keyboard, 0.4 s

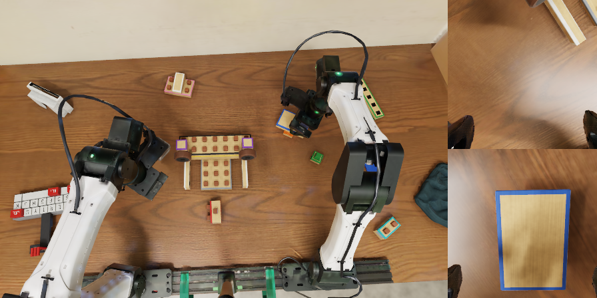R 221 822 406, -21 97 11, 48 1 88, 92. L -208 729 204, 3 98 20, 83 9 -54, 81. Camera 911, -1 94 35, 100 1 0

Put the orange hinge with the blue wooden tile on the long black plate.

R> a1 f2 s1
